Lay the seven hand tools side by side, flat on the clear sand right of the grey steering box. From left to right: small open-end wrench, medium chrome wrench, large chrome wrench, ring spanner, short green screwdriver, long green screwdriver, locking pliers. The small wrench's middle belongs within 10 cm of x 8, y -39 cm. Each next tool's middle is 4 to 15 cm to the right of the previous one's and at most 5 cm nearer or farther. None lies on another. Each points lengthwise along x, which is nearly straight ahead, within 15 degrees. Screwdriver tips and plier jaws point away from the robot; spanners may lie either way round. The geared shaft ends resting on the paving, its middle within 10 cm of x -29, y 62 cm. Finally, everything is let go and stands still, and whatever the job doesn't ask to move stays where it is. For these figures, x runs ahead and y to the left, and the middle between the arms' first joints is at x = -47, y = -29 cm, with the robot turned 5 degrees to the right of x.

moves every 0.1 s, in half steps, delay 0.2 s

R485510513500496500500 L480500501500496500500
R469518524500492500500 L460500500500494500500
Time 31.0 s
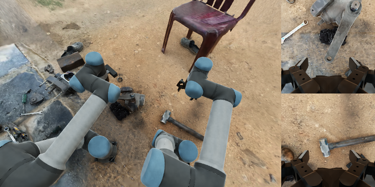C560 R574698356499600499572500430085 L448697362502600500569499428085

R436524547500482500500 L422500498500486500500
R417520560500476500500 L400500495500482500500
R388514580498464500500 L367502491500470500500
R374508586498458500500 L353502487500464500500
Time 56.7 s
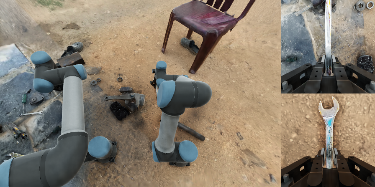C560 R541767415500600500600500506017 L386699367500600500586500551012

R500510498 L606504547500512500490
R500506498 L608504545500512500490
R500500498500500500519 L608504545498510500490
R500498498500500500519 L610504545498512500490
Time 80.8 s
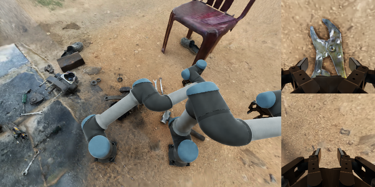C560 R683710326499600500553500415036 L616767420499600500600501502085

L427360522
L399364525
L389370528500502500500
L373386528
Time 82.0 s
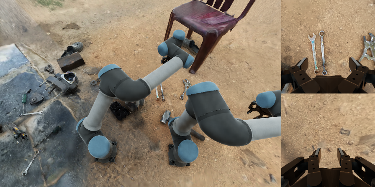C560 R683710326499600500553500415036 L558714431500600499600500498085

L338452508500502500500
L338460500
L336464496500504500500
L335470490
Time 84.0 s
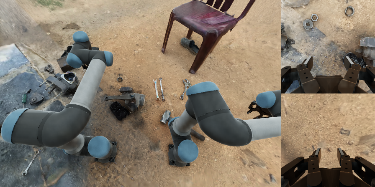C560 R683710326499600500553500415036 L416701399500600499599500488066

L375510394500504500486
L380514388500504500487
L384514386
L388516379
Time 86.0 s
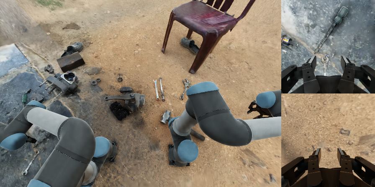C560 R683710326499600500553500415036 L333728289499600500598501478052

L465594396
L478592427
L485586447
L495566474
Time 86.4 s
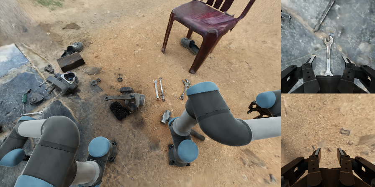C560 R683710326499600500553500415036 L324746267499600500597501478052

L499552484
L504528494
L504514496
L502502498
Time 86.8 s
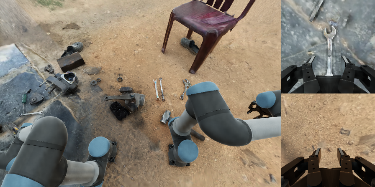C560 R683710326499600500553500415036 L323755264499600500597501478052

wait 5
L502502498
L502504498500502500500
L502506498
L500506498
L500506498
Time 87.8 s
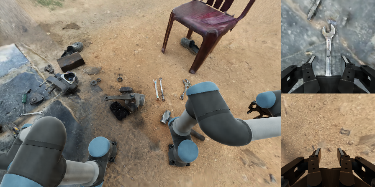C560 R683710326499600500553500415036 L324756263500600500597501477052

L500506498
L500506500
L500504500
L500504500
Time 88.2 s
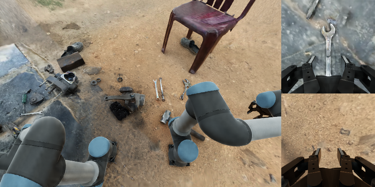C560 R683710326499600500553500415036 L324757263500600500597501477052

L500504500
L500506500
L500504500
L500504500
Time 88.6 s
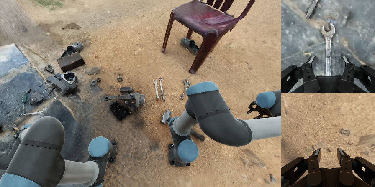C560 R683710326499600500553500415036 L324758263500600500597501477052

L500504500
L500504500
L500504500
L500504500
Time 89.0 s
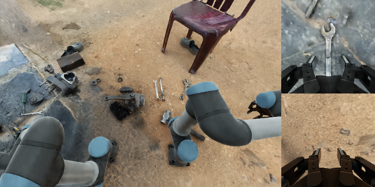C560 R683710326499600500553500415036 L324759263500600500597501477052

L500506500
L500504500
L500504500
L500504500
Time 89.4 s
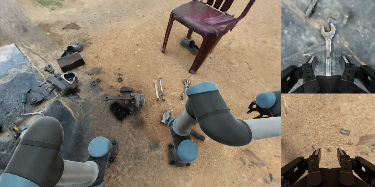C560 R683710326499600500553500415036 L324759263500600500597501477052

L500506500
L500500500
L500500500
hold
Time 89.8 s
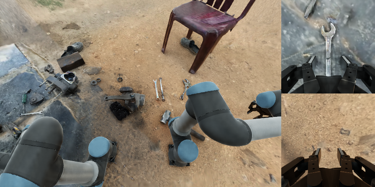C560 R683710326499600500553500415036 L324760263500600500597500477052

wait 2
L500498500
L500496500
L500494500
L500492500
L498490500500500500487
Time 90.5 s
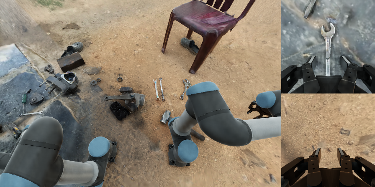C560 R683710326499600500553500415036 L324760263500600500597500477052

L498490500500500500487
L498492500500500500481
L500490500500500502492
L498490502500500502486
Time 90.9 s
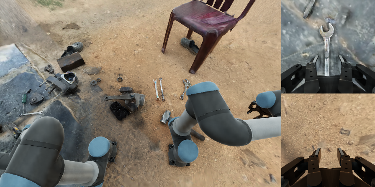C560 R683710326499600500553500415036 L325759263500600500597500477039

L502492500500500502493
L498496500500500500487
L496496500500500502494
L498496502500500500493
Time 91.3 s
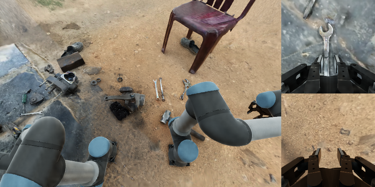C560 R683710326499600500553500415036 L325758263500600500597500477025

hold
hold
hold
L498498502500500502494
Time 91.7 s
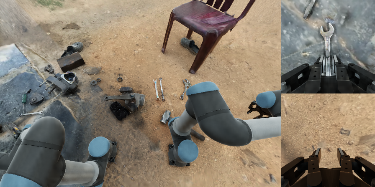C560 R683710326499600500553500415036 L325758263500600500597500477018

L498498502500500502494
L498500502500500500482
L500500500500500500487
L500500500500500500487
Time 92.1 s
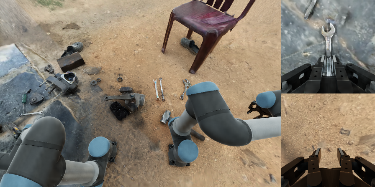C560 R683710326499600500553500415036 L325758263499600500597501477014

L500500500500500500487
L500496500
L500490500
L500472500
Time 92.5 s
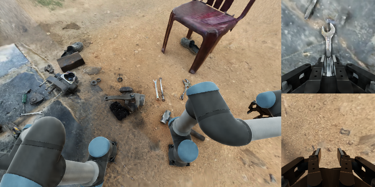C560 R683710326499600500553500415036 L325758263500600500597500477013

L500456500
L500440500
L500434500
L498444500
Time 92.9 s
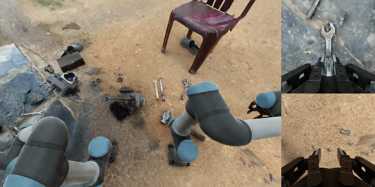C560 R683710326499600500553500415036 L325753263500600500597500477013

L498458500
L498480500
L498488500
hold
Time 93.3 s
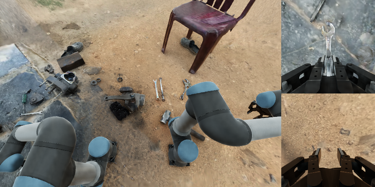C560 R683710326499600500553500415036 L325743263500600500597500477013

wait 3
L505484516
L508472532
L517448559
L522434577
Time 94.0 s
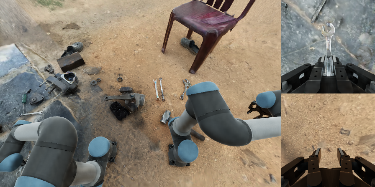C560 R683710326499600500553500415036 L325742264500600500597500477013

L531416603
L536412614
L544414626500498500490
L548418628
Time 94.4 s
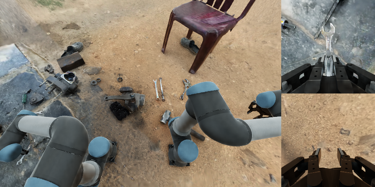C560 R683710326499600500553500415036 L329730279500600500597500477013

L555428633500496500490
L559432633
L565442635500496500490
L569446635500496500490
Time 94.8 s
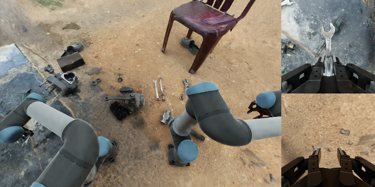C560 R683710326499600500553500415036 L339715303500600500598500479013

L575456634500494500490
L579462634
L587470632500496500490
L591474630500496500490
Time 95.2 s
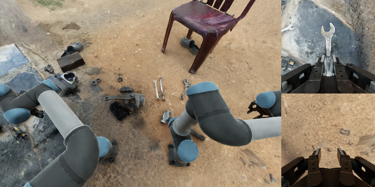C560 R683710326499600500553500415036 L351706327500600500598500482013

L598480625500494500490
L600484621
L608490617500494500490
L612492615
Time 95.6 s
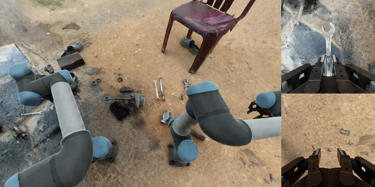C560 R683710326499600500553500415036 L368701350500600500599500484013

L620496608498494500490
L621498604498496500490
L627500598498494500490
L631500594
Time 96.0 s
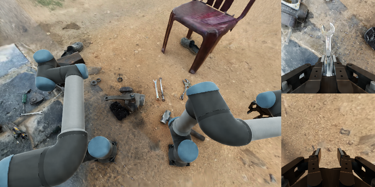C560 R683710326499600500553500415036 L389700371500600500599500487013

L636502587500494500490
L638502581
L642504575500494500490
L646502571
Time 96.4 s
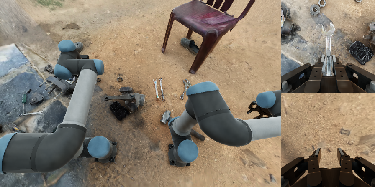C560 R683710326499600500553500415036 L416699389500600500600500491013

L649504563500494500490
L651502559
L653504551500494500490
L655502548
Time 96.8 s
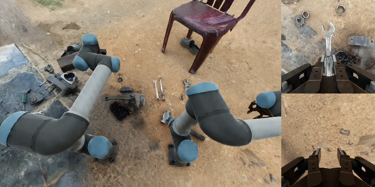C560 R683710326499600500553500415036 L439699399500600500600500493013

L656504540498494500490
L658504538
L652518531500496500490
L647530525500496502490
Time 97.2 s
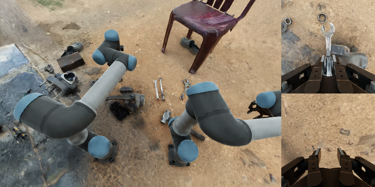C560 R683710326499600500553500415036 L467699407500600500600500496013

L633566517
L623594514
L603626511500498500490
L588638508
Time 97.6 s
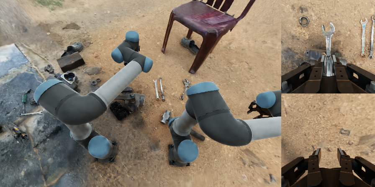C560 R683710326499600500553500415036 L493706411500600500600500498013

L570650505
L558656501
L542656500
L532652498
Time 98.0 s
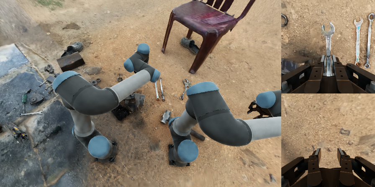C560 R683710326499600500553500415036 L510733413500600501600500499013

L518632499
L510618498
L502588498
L502572496
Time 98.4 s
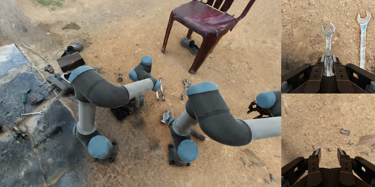C560 R683710326499600500553500415036 L514754413500600501600500499013

L500548496
L498538496
L498526496
L498522498
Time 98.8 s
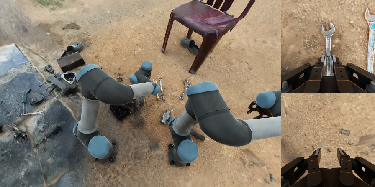C560 R683710326499600500553500415036 L515765413500600501600500499013

L498516498
L496512498
L498508498
L496508498
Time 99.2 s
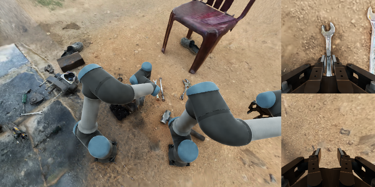C560 R683710326499600500553500415036 L515767413500600501600500499013

L498506498
hold
hold
hold
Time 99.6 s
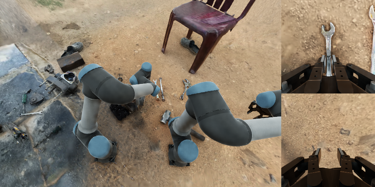C560 R683710326499600500553500415036 L514768413500600500600500499013

hold
L500500500500498500518
L500498500500498500518
L500496500500498500518
L500494500500500500509
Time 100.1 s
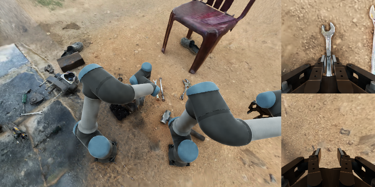C560 R683710326499600500553500415036 L514768413500600500600500500018

L500472500
L500450500
L498410500
L496386500
